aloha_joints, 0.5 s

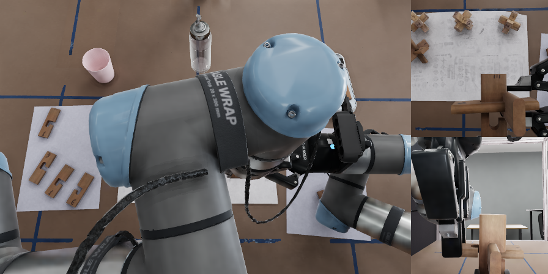R joints 30 -67 77 40 110 24, 351 -106 263, 0 100 2, 100 0 -2, 28. L joints -20 -159 -102 -52 -101 -75, 308 -84 300, 3 2 -100, -1 -100 -2, 28. Camera 182 -25 809, 34 -1 -94, 0 -100 1
[-0.352, -2.777, -1.777, -0.915, -1.761, -1.315, 0.32, 0.529, -1.176, 1.338, 0.703, 1.913, 0.411, 0.32]

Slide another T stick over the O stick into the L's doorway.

[-0.352, -2.777, -1.777, -0.915, -1.762, -1.315, 0.00, 0.529, -1.166, 1.358, 0.645, 1.931, 0.402, 0.00]
